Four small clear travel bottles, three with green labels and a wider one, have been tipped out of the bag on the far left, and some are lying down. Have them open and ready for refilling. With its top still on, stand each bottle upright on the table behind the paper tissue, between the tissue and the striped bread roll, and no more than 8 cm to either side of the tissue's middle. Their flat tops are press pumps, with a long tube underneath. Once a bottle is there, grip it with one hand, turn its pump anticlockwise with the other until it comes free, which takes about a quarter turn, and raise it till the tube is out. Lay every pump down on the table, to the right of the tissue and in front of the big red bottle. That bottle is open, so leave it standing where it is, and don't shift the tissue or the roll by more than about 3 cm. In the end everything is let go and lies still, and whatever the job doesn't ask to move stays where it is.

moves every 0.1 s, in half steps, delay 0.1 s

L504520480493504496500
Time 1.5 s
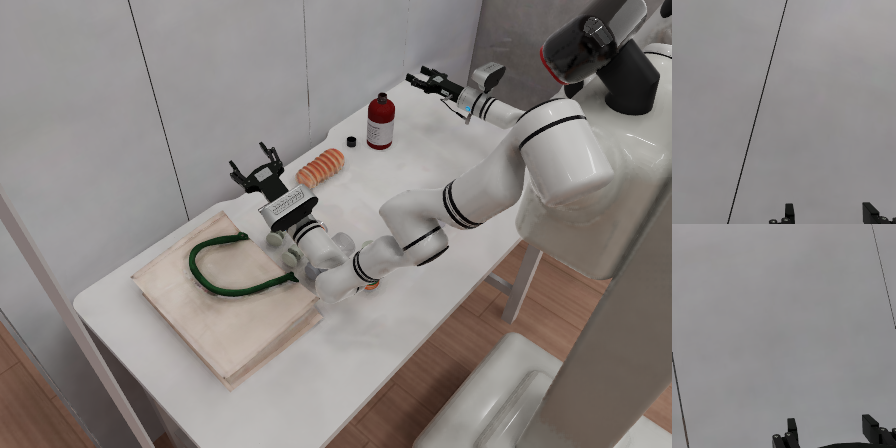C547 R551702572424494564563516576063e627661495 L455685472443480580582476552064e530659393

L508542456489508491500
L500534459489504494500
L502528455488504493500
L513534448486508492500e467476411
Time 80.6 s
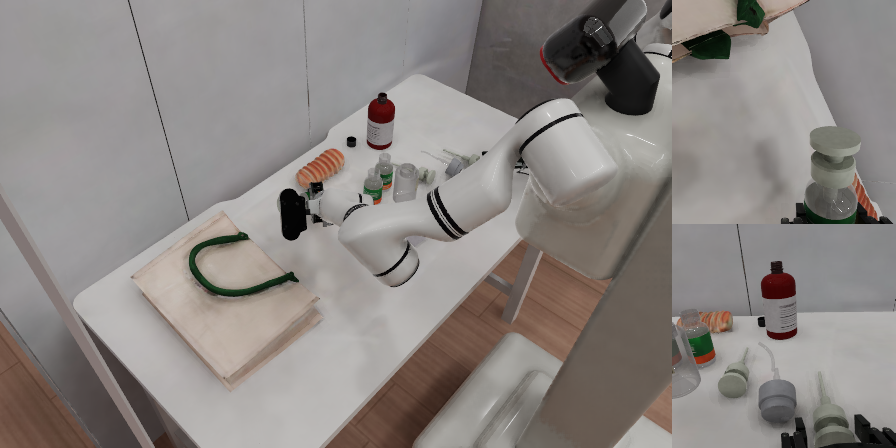C547 R591735525422545544552506585049e648650510 L487727481477564573497425566045e516648375

R470442513474486490500 L533498502504526525490
R462450511472486489500 L534498500503524527490
R449456506472486489500 L535498499505524528490
R443460505473488487500 L535498499506524526490
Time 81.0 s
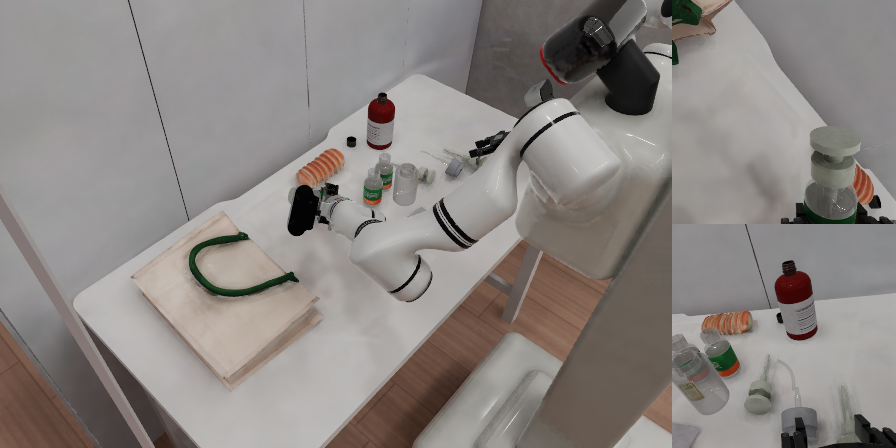C547 R585726524423558525545523586049e640629524 L494727482479558579525425562045e520652371

R434462500475490484500 L532498500503522527490
R433462497477490483500 L531498501503522527490
R454472500487494491500 L524498502503514515490
R455474495490496490500 L521498500504512514490
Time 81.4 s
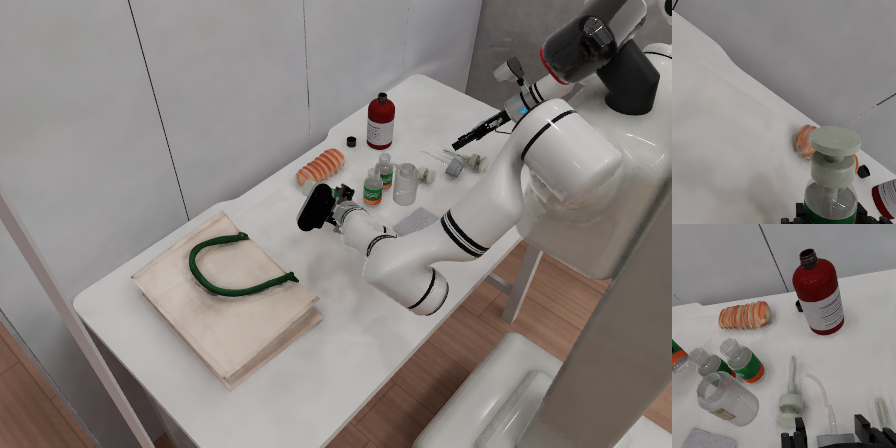C547 R573720523429570508543535583049e628609526 L500726482482552583548431554045e525655368

R449478481482500483500 L523496499503514520490
R440470485486498488500 L522498501502514517490
R443472482491498488500 L524498502502514517490
R445476479491502484500 L524496502503514520490
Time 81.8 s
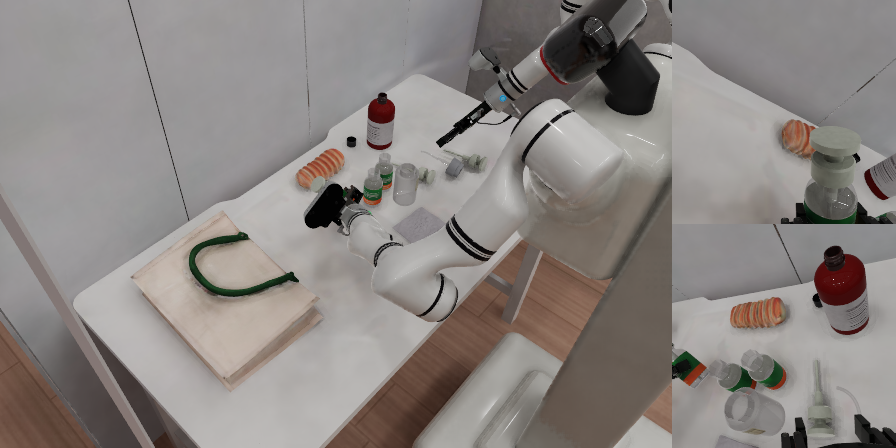C547 R564716519435576500546540579049e622600524 L503726481483549585560436548045e528657366

R434470475491502484500 L527496501504514518490
R438472472495502484500 L527496501504514518490
R442476473499504481500 L525498500503514520490
R440476464496506482500 L525500500504514518490
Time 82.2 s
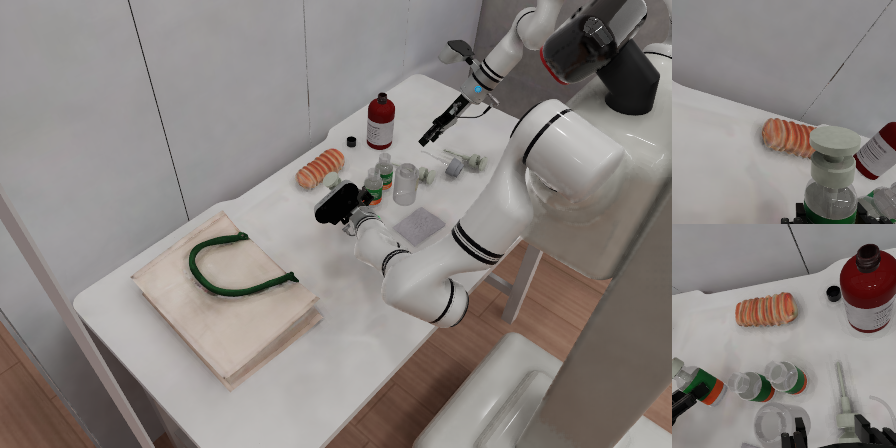C547 R554712514445584496554539575049e614591519 L508725482486545588574446540045e532659365

R441474463501506482500 L524500502504514518490
R452480462503508479500 L524500502503514520490
R446476452502504480500 L524498502503514520490
R447480450503506481500 L527500501503514520490
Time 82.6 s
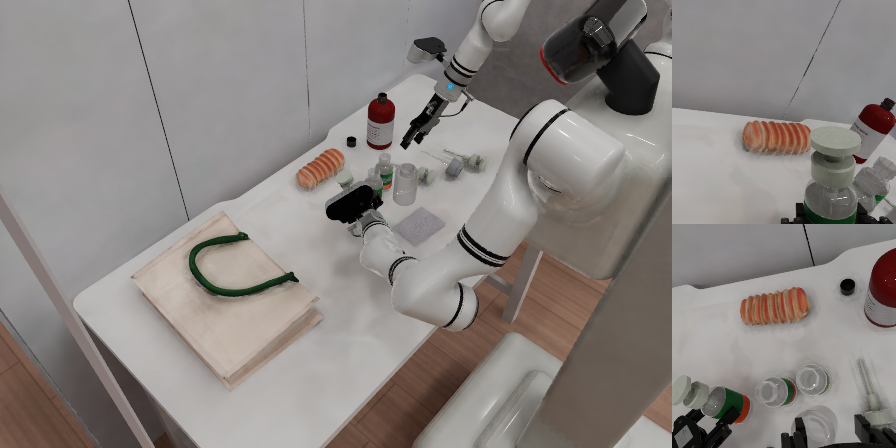C547 R541706505459591498564530571049e602586509 L514726482489542590586459529045e536661364

R455486453505510478500 L528502499504516523490
R462490454504506484500 L525502500504514518490
R464494453504508484500 L524506502502514522490
R471500454506510481500 L527510501502518526490
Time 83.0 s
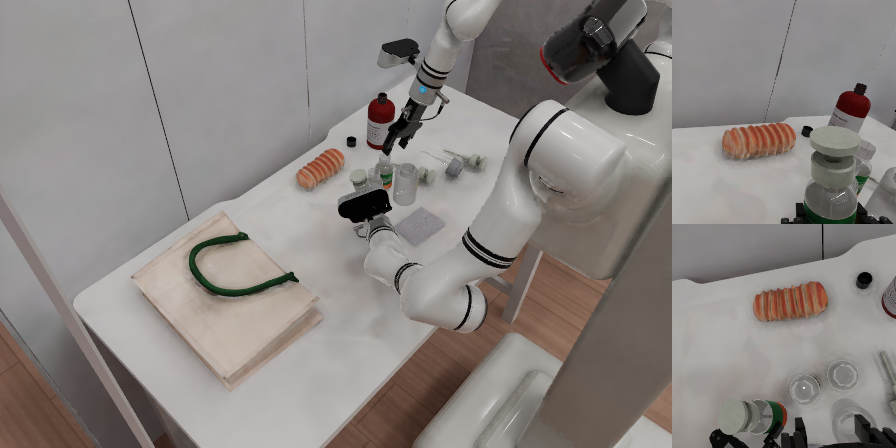C547 R532703496472596503572519567049e592586497 L518726481493539592595474519045e539662364

R470498459504504489500 L522508501503512515490
R483504468505504491500 L515510502504510514490
R486506472506508489500 L517514502502512517490
R479504468505506491500 L519514503500512516490
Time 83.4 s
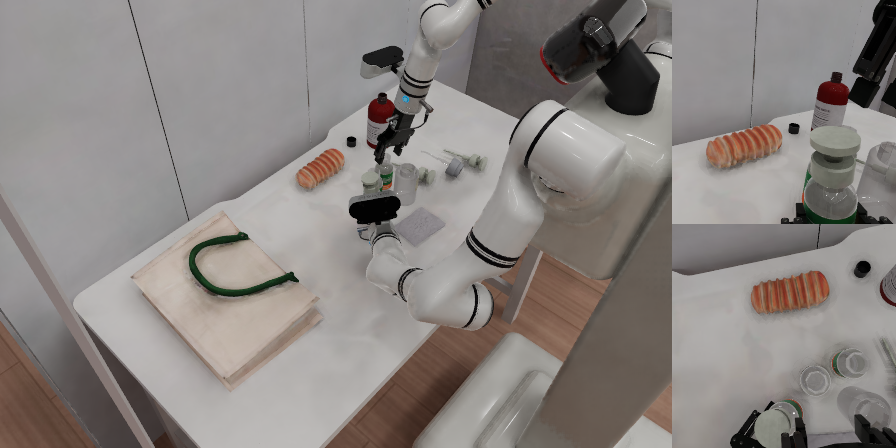C547 R528703490480598507576511563049e586590488 L522728481495537593598486510045e541664366

R489504478504504493500 L511504506501508510490
R496506482503504495500 L504504505502506505490
R495506484503504495500 L503506504502504505490
R494508483 L504506505502504505490
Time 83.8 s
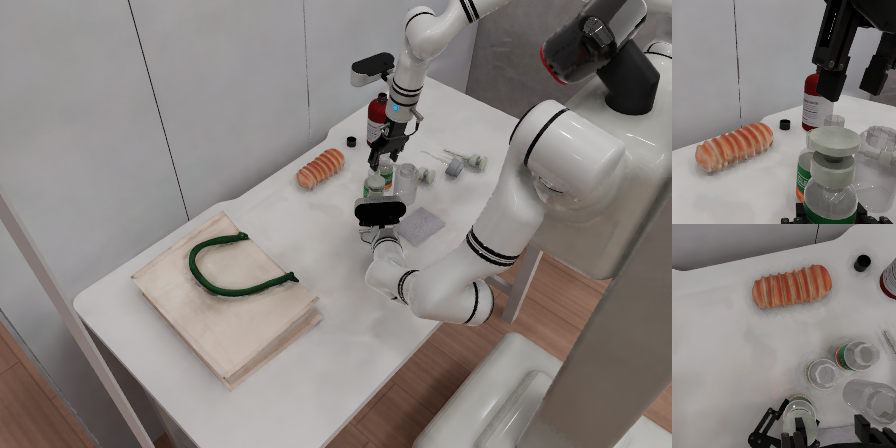C547 R526704485486598511579505561049e582595480 L524732481498537593600495504045e542665368

R495508484504502497500 L504504505503504504490
R496506486504504497500 L502504505503504504490
R493506487504504497500 L503504506500504504490
R495506488504504497500 L504502505e489498508
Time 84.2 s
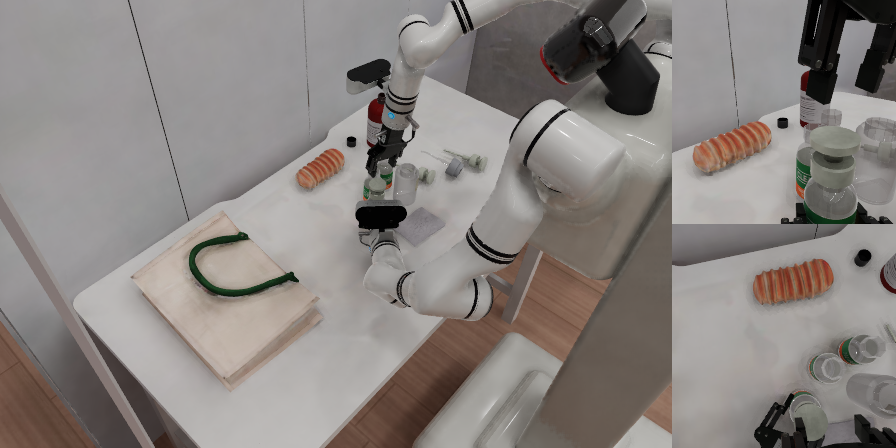C547 R525705482488598513581502559049e580599476 L524733481499536593600499502045e542665370

R499504493 L503500504
L495500502
R498500504 L496500500
R498500504
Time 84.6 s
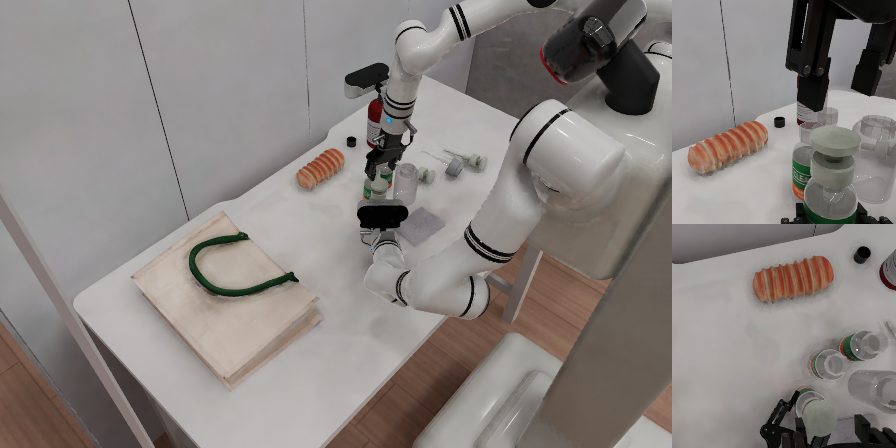C547 R524706480489598514581500558049e580601473 L525734481500537593600499501045e541665371

hold
R498498504
R498498504
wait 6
R499518497 L500500500502500501514
R497534496 L500500500502500501511
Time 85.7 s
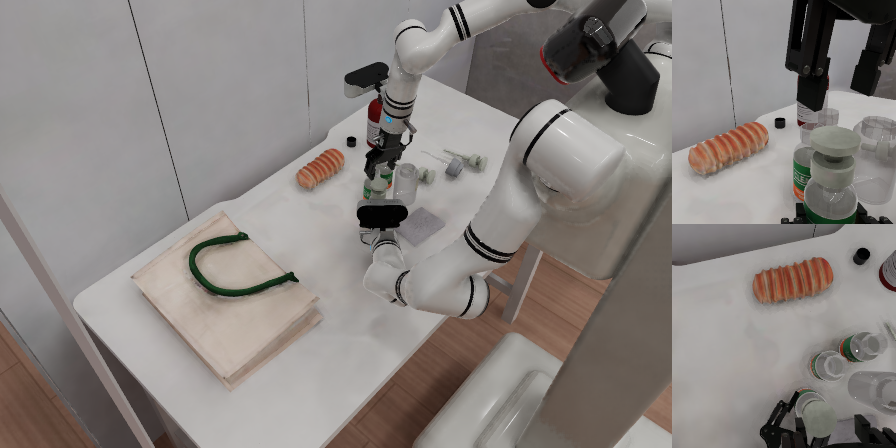C547 R524706481489598515582500558049e580602473 L524734481500536593600500501045e541665371

R503530495 L504500502500500500509
R504526497 L505500503
R498524499
R500526500 L503504499
